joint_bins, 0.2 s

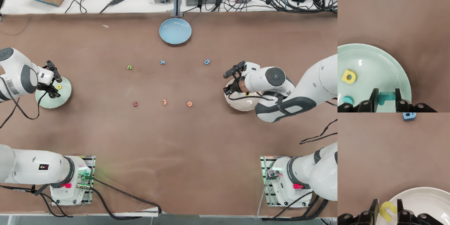R joints 40 8 -16 -155 -34 188 24, 417 -265 75, 32 21 -92, 58 -81 2, 26. L joints -2 -1 19 -155 -1 155 71, 393 639 79, 2 -1 -100, -81 -58 -1, 25. Camera -53 29 1036, 33 2 -94, 0 -100 -2

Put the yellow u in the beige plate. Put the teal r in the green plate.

136 140 108 113 145 155 102 0 132 142 123 133 114 135 140 0
